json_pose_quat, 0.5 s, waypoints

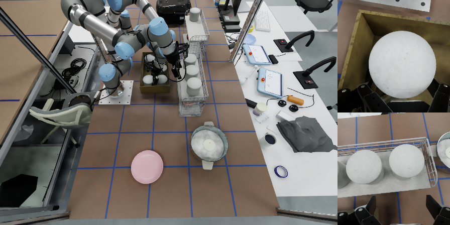R 498 -484 337, 37 -3 -93, -8 -100 0, 87. L 289 -300 56, -37 -6 -93, -18 98 1, 83. Camera 427 -1134 1008, 0 49 -87, 100 -1 -1
{"right": {"position": [0.498, -0.484, 0.337], "rotation": [0.009, 0.981, -0.040, 0.191], "gripper": 0.087}, "left": {"position": [0.289, -0.300, 0.056], "rotation": [0.192, 0.089, -0.977, 0.014], "gripper": 0.083}}

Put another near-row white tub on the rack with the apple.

{"right": {"gripper": 0.088}, "left": {"position": [0.300, -0.292, 0.155], "rotation": [0.192, 0.097, -0.976, 0.019], "gripper": 0.043}}
